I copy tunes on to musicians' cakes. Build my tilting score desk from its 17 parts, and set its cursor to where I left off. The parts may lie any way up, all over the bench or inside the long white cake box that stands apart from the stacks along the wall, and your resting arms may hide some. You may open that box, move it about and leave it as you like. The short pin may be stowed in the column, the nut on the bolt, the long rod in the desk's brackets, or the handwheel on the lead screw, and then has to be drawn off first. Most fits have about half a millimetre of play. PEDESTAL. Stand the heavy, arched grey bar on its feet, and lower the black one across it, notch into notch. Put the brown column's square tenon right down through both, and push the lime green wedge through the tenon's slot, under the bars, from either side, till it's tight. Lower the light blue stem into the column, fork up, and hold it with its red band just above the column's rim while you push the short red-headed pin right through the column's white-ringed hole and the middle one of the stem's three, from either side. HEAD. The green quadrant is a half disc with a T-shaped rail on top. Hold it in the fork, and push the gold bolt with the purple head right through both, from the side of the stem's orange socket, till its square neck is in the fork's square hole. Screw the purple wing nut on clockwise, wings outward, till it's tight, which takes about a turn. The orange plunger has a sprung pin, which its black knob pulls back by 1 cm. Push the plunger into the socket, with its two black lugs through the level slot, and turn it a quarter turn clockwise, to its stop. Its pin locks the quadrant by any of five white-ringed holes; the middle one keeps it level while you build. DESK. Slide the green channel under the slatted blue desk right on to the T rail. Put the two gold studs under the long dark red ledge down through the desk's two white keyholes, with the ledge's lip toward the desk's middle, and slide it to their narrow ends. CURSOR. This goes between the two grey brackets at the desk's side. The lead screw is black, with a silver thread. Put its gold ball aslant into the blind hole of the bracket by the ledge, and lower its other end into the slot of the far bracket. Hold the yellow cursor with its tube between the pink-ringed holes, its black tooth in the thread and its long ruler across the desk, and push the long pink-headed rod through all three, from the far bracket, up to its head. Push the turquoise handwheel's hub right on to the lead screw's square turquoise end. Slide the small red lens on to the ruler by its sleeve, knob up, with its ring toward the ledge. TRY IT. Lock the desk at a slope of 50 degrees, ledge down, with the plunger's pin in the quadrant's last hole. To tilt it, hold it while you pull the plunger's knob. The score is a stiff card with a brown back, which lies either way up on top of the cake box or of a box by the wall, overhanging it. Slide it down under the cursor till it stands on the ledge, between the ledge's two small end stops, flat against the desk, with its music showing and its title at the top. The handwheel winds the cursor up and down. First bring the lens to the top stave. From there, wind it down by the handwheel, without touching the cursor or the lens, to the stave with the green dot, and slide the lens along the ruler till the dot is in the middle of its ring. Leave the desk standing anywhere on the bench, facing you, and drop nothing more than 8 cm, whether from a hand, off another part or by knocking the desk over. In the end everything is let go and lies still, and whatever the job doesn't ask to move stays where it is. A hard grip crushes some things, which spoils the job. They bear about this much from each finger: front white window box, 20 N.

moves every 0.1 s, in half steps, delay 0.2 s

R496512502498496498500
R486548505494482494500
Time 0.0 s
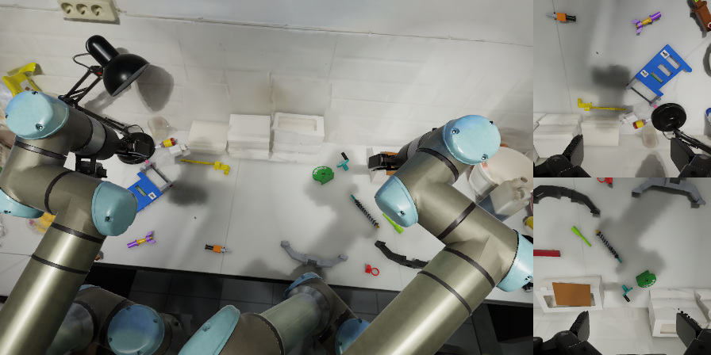C556 R581657365503588547400500506088 L416656374503588547400500506088

R470598509485462489500
R450648508479442485500
R428684502475426481500
R409710484473414477500
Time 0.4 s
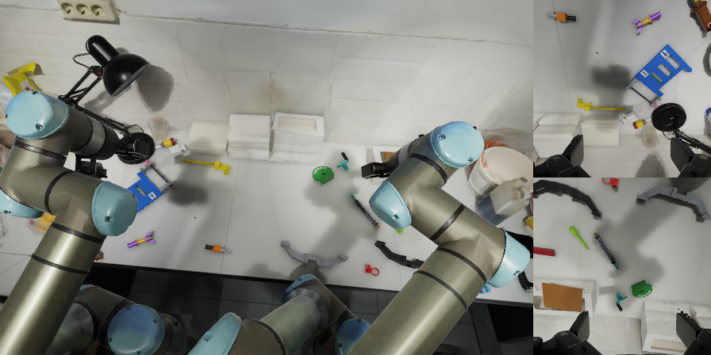C556 R576672366500592540401506485088 L416656374503588547400500506088

R396722463471406475500
R391722437471404475500
R394708417473406479500
R405682403475412481500
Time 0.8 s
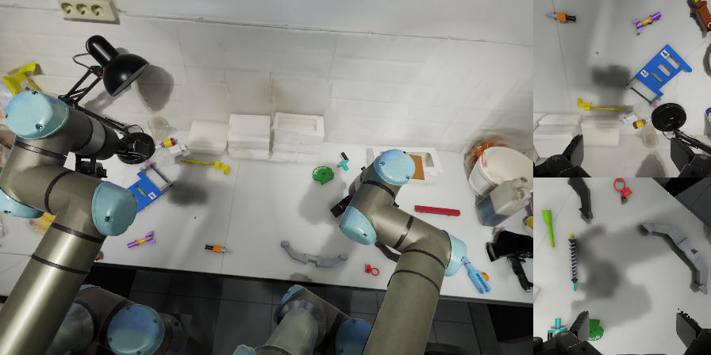C556 R558711361496598521427512432088 L416656374503588547400500506088

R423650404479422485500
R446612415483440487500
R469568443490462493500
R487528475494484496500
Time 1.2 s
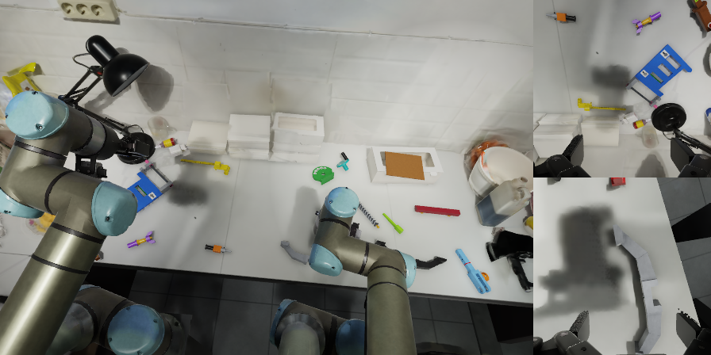C556 R543741343500600506471506405088 L416656374503588547400500506088

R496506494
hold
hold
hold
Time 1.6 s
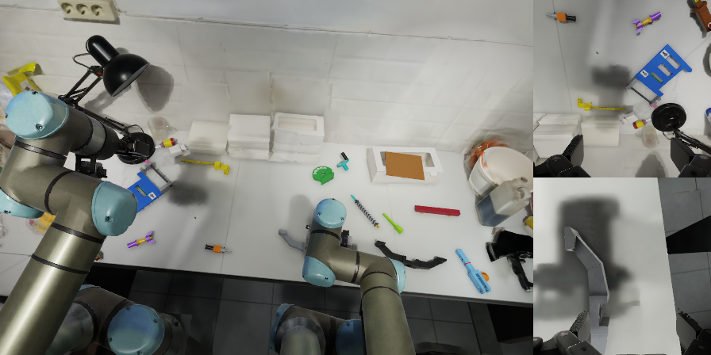C556 R542744340501600503478503403088 L416656374503588547400500506088

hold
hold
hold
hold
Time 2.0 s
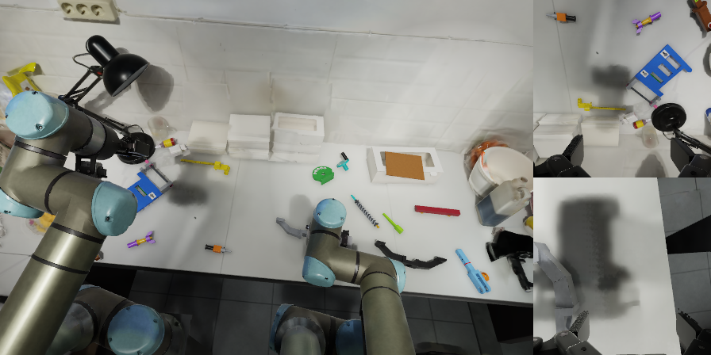C556 R542744340501600503478503403088 L416656374503588547400500506088

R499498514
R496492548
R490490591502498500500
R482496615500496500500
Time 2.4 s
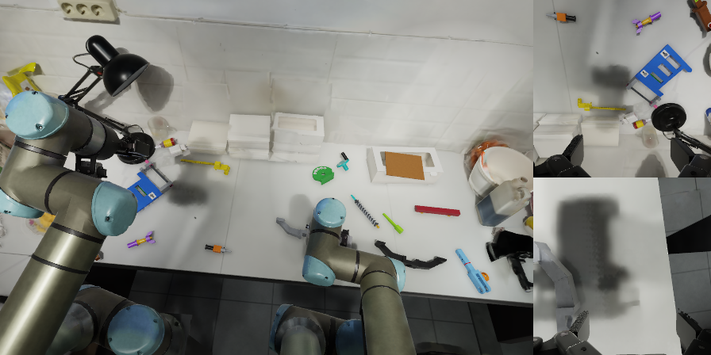C556 R541744343501600503478503403088 L416656374503588547400500506088

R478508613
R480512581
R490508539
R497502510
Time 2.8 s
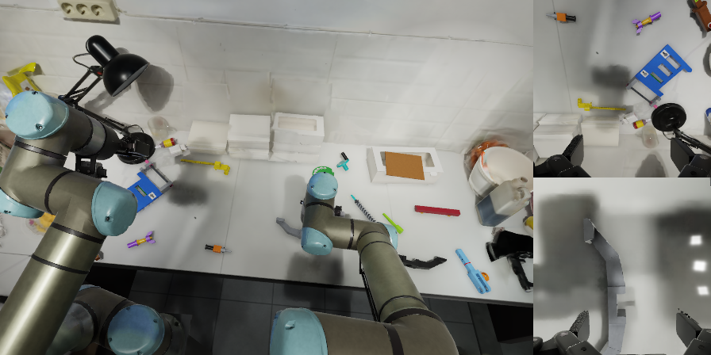C556 R538744363501600503479503402088 L416656374503588547400500506088

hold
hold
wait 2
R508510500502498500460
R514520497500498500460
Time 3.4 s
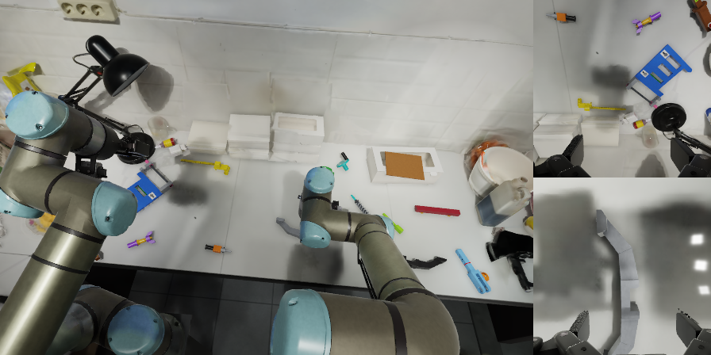C556 R538744364501600503479503402088 L416656374503588547400500506088

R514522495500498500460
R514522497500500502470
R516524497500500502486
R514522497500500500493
